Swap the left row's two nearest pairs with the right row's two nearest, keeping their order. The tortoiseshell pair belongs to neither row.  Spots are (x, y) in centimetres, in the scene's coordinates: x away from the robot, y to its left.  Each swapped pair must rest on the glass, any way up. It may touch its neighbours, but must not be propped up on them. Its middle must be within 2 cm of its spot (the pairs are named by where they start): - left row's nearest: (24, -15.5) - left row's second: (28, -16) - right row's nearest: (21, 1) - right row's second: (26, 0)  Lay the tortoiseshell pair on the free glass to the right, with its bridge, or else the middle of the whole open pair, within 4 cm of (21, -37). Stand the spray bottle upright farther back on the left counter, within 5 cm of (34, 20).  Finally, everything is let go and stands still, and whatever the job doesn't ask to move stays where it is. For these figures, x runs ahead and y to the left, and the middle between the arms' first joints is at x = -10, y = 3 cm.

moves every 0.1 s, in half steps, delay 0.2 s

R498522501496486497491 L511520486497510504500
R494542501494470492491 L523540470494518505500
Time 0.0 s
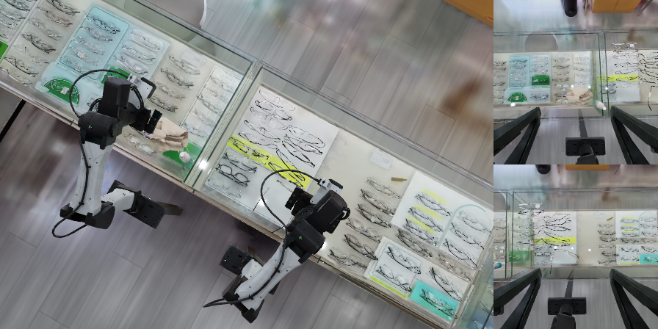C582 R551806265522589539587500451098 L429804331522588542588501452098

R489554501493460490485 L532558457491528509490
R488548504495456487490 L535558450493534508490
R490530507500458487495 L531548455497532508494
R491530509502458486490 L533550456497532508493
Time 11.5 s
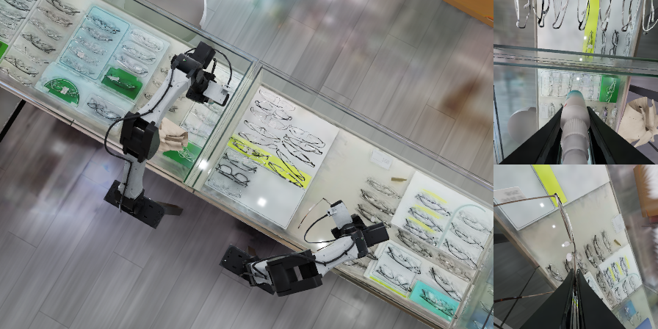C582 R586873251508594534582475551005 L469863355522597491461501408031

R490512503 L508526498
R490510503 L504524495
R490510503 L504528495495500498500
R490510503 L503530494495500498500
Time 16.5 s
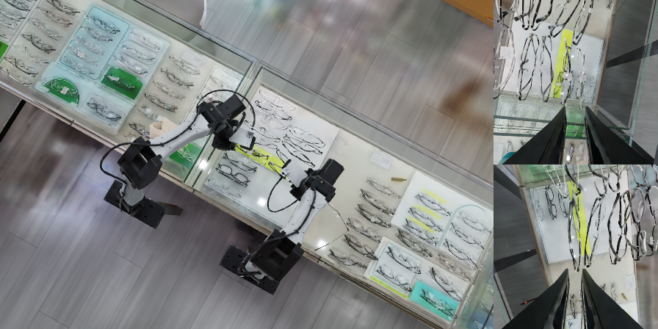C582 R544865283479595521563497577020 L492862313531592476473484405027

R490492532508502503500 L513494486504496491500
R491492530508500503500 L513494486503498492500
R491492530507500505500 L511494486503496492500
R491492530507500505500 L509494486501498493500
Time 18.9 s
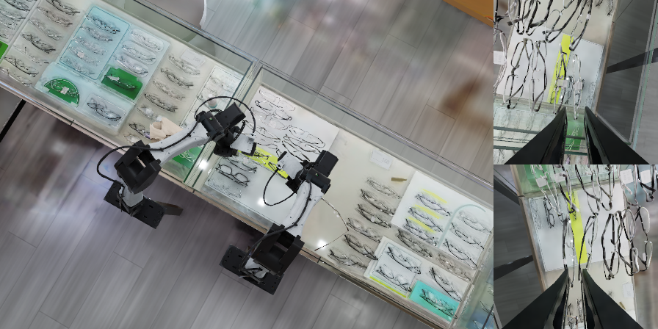C582 R541866291477594526563494577020 L495865309538590478475486404026

R494546489493502504500 L501542497
R494540489493500504500 L502538499
R494538489495500503500 L501536497
R494540488495500503500 L502536499
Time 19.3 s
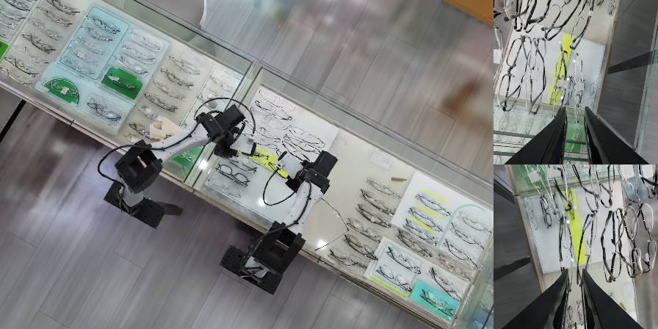C582 R542870292477594526564494577020 L495868309538590478475487404026

R493540486495500503500 L499540498
R494536488493500504500 L499536498
R494530488493500504500 L497530499
R494526488493500504500 L500522500
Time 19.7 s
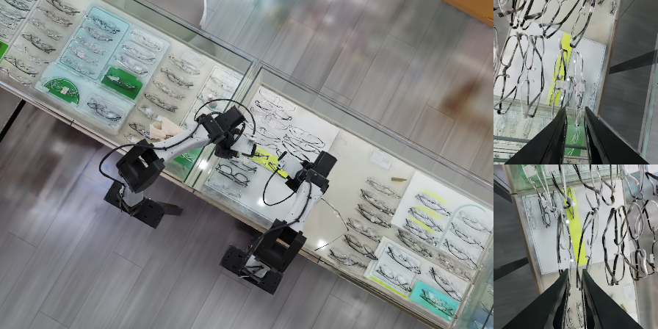C582 R542872292478594526564494577020 L495871309538590478475487404026

R493522486493500504500 L500520500
R493522486495500503500 L499520498
R493520486495500503500 L497520499
R494514489 L497518499
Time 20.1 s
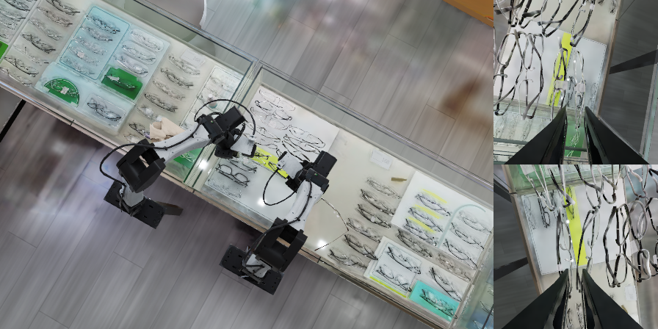C582 R541873291477594525564495577020 L495871309538590478475487404026

R498506496 L500510500
hold
hold
hold
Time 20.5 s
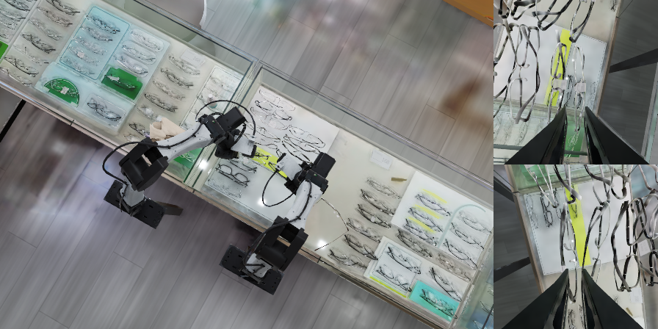C582 R541875290476594524564497577020 L495874308537590477476485404026

hold
R500498500500500500495 L500498500502500499495
R500498500500500500495 L500500500502500499495
R502498499500500500492 L500500500500500500492
R500498500500500500493 L498500501501500502492
R500498500500500500495 L497500499501500502492
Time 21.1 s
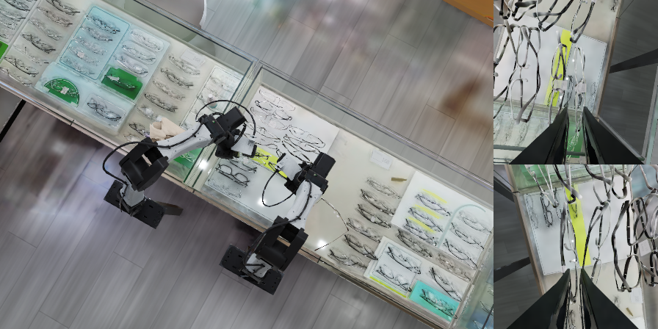C582 R541875290476594524564497577013 L495874309537590477476486404019

R500498500500500500495 L497500499501500502493
R502500499500500500495 L497500499501500502494
R500498500500500500495 L498500501501500502495
R500498500500500500506 L496500502501500502495
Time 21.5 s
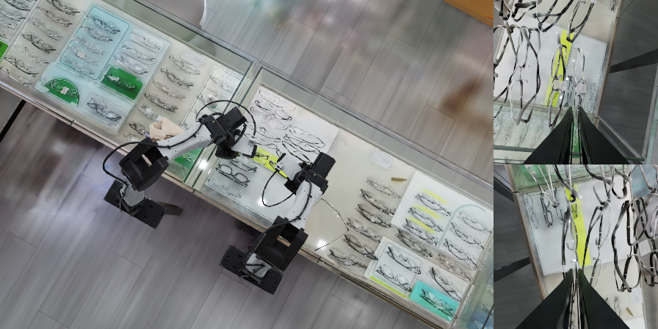C582 R541875290476594524564497577008 L495874308537590477476486404007

L496500502500500500495
L499500503500500500495
hold
L499500503502500499506
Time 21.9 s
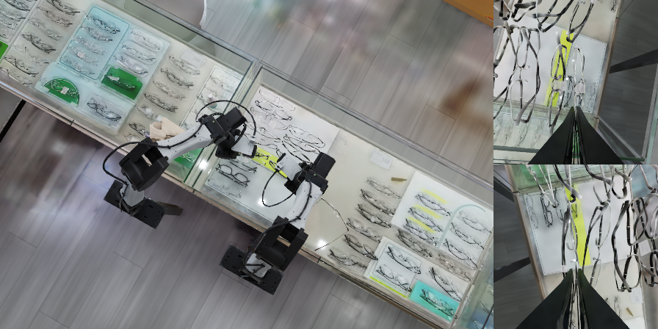C582 R541875290476594524564497577008 L495874308537590477476485404005

R502474499 L499472503
R500448500 L499444503
R513412495 L520412494502504499500
R531382495504504498500 L541380488503510496500
R553400481504506495500 L565398478504516495500
R567434463504508498500 L573434462501522497500
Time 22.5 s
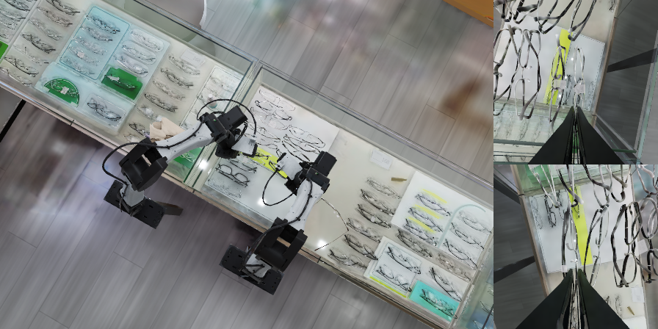C582 R541868290475594522564499577008 L497866309535590476475485404005

R571470450498508501500 L568480453496524505500
R548486462 L541510465494516510500
R552486473502502499500 L543512469495518507500
R559492474502502499500 L554496470497520504500
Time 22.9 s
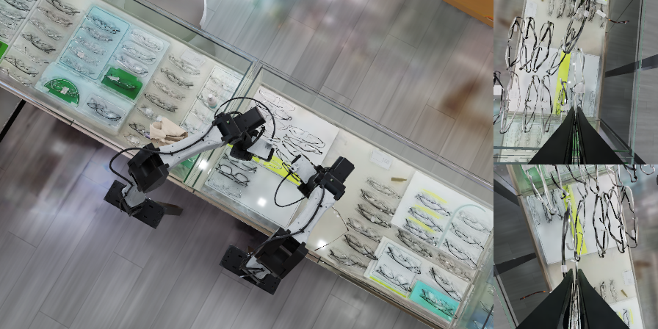C582 R553860284478594525570498571008 L511858303535590474463488408005

R572496469500504500500 L577488469499524498500
R561496475 L558492472499520498500
R559496474502502499500 L550508465496520502500
R560494471503500501500 L550518465496522505500
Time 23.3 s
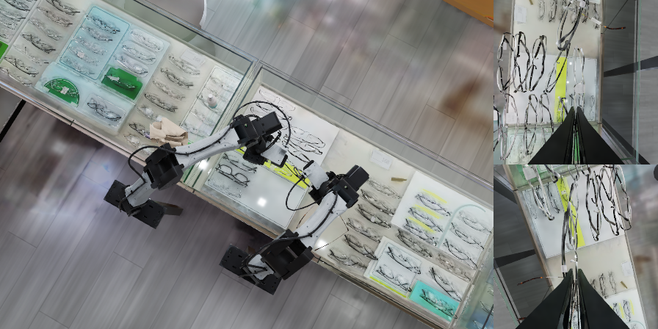C582 R563859280479594526573498568008 L522858300533590471455488412005

R568494470503502501500 L565522469496524502500
R552494478 L543518473496518502500
R541496479501500502500 L512528476495512503500
R532496483501500502500 L494532485495506503500
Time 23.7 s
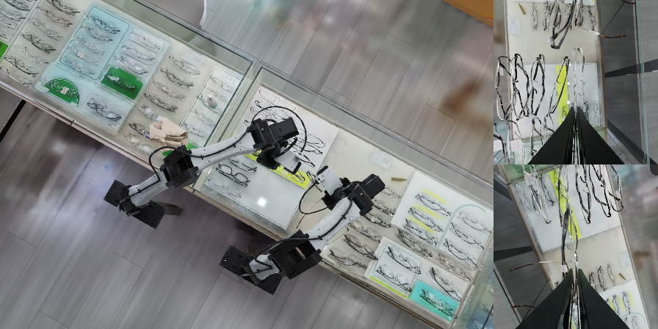C582 R573859275481594527575497566008 L532861296529590469447488416005

R537496485 L496538493
R536496482 L503534496
R530496484501502502500 L511524499499504494500
R523496488 L513516500500504491500
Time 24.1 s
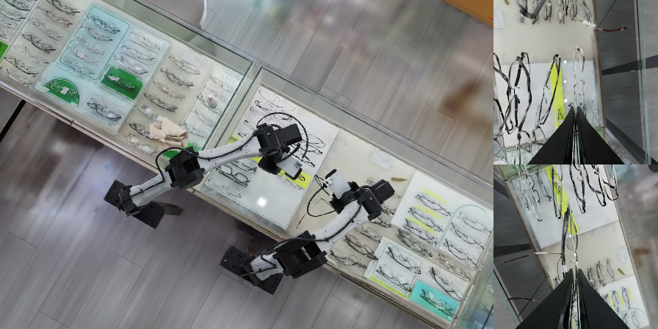C582 R577858273480594527576497565008 L529868294524591466446483417005

R520498490 L512512501500504491500
R520498490 L508518498499504494500
R521500489501500502500 L508514498499502494500
R521498489 L508512498
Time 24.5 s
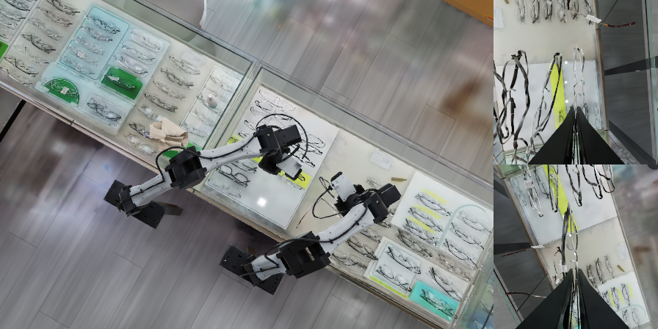C582 R580858272480594527576498565008 L530871294525591467446485417005

R518498491502502499500 L505510497
R512498494 L506504499
R509498495 L506498499
R508498498 L504496498
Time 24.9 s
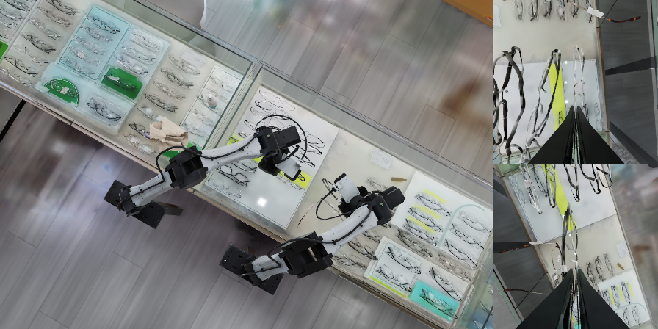C582 R582858270481594527577498564008 L530874294526591467446485417005

R508498498 L504496498
R508498498 L502496499
R508498498 L501496497
R506498499 L502496499
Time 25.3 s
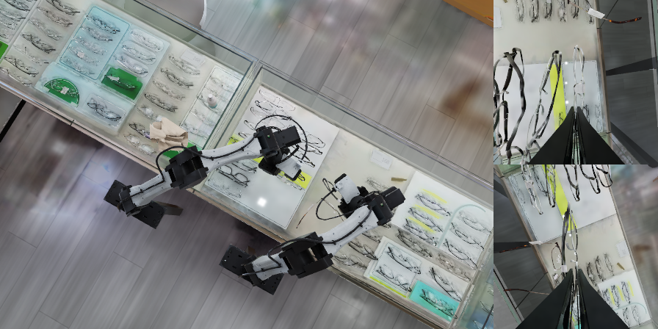C582 R582858270481594527577498564008 L531874294526591467446485417005

R504500500 L500496500
L500496500
hold
L500496500
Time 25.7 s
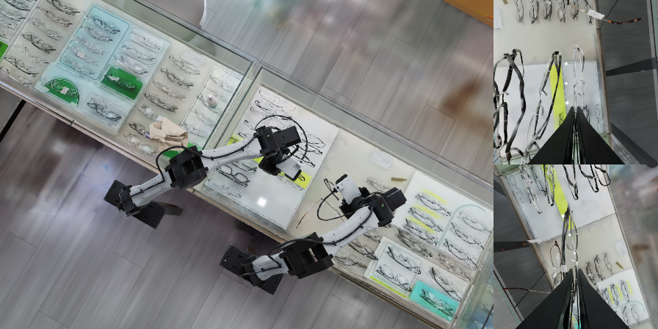C582 R583858270481594527577497564008 L531874294527590466445485418005

hold
hold
hold
L500496500500500500514
L500496500500500500505
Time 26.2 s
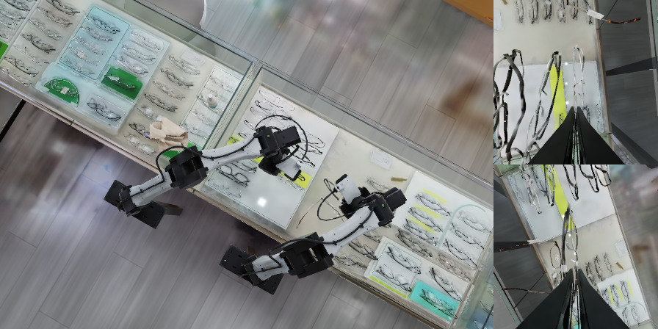C582 R583858270481594528577497564008 L531874294527590466445486418005

hold
L503496501500500500495
L503496501
L503496501
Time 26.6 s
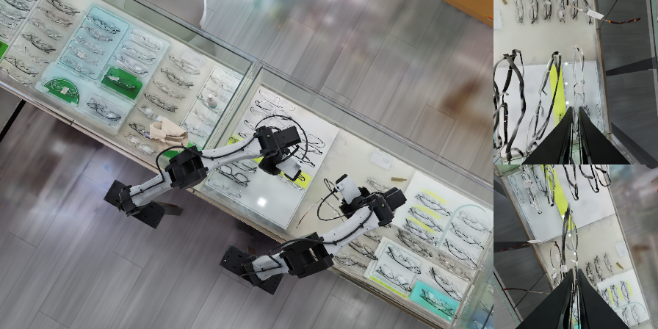C582 R583858270481594528577497564008 L531874294527590466445486418010

L503496501
L503496501499500498510
L503498501500500500510
L502500499500500500506
hold
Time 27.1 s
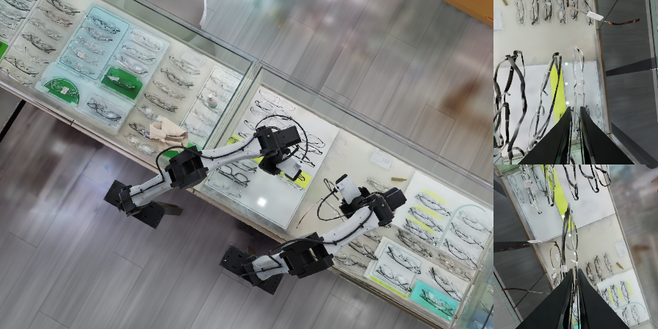C582 R583858270481594528577497564008 L531873294527590466445486418019

L498504501
L497506499
L497480499
L499456498
L501436506504502498500
